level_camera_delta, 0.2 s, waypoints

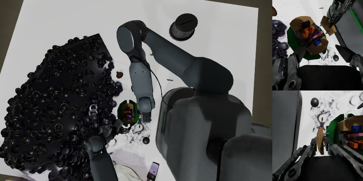R 58 998 -65, 1 97 -25, -100 -1 -5, 22. L -62 979 -114, 55 76 35, 77 -31 -55, 91. Camera 1187, 0 99 12, 100 0 0

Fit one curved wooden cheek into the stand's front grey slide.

R495499499500500499478 L499504505499500500500
